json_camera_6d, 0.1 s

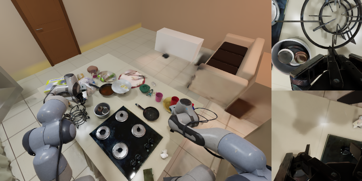R 309 302 992, 0 68 74, -45 66 -61, 88. L -516 122 1140, -4 69 72, -94 -27 21, 4. Camera 1139, 0 -68 -73
{"right": {"position": [0.309, 0.302, 0.992], "rotation": [0.894, 0.332, -0.301, -0.449, 0.656, -0.607], "gripper": 0.088}, "left": {"position": [-0.516, 0.122, 1.140], "rotation": [-0.343, 0.671, -0.657, -0.938, -0.275, 0.210], "gripper": 0.004}}

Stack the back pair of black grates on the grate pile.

{"right": {"position": [0.309, 0.302, 0.992], "rotation": [0.894, 0.332, -0.301, -0.449, 0.656, -0.607], "gripper": 0.088}, "left": {"position": [-0.557, 0.129, 1.149], "rotation": [-0.401, 0.671, -0.623, -0.916, -0.299, 0.267], "gripper": 0.000}}
